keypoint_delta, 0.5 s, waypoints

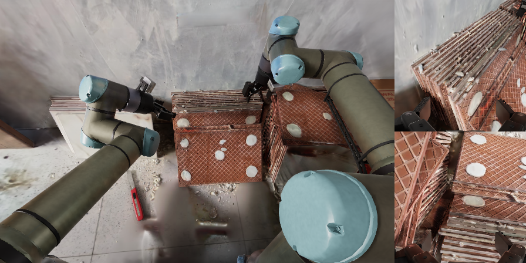R 274 584 524, 5 100 1, -98 5 -21, 88. L -100 587 460, 57 73 37, 65 -13 -75, 88. Camera 858, 2 85 52, 100 -3 0

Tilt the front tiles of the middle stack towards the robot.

R500500500 L511515508512484504503510489
